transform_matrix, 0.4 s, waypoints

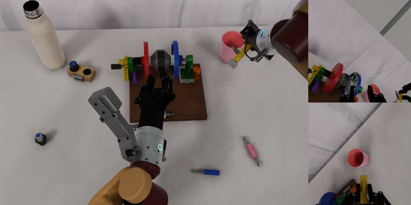R 670 -217 178, 59 -3 -81, -61 -67 -42, 13. L 587 9 179, 98 -18 -7, -10 -79 60, 26. Camera 172 42 774, 51 -3 -86, -6 -100 0
right matrix: 0.529 -0.609 0.591 0.670 -0.739 -0.673 -0.031 -0.217 0.417 -0.420 -0.806 0.178; gripper: 0.013
left matrix: 0.162 -0.099 0.982 0.587 0.582 -0.794 -0.176 0.009 0.797 0.600 -0.070 0.179; gripper: 0.026

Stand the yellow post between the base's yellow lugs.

right matrix: 0.223 -0.637 0.738 0.691 -0.937 -0.348 -0.017 -0.149 0.268 -0.688 -0.675 0.242; gripper: 0.000
left matrix: 0.106 -0.287 0.952 0.595 0.822 -0.514 -0.247 -0.025 0.560 0.809 0.182 0.237; gripper: 0.027
